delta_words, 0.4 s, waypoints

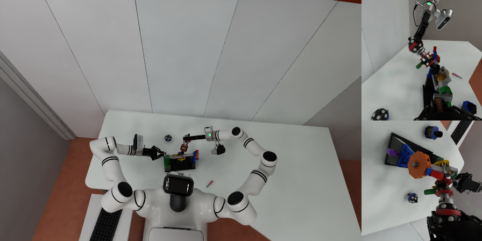R 76 1187 577, -77 60 20, -62 -65 -44, 51. L -84 1270 507, 87 49 10, 11 0 -99, 12. Camera 1423, 2 86 51, 100 -3 0

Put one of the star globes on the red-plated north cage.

R down 4 near 2 tipaway 0 close 42 L right 0 close 12
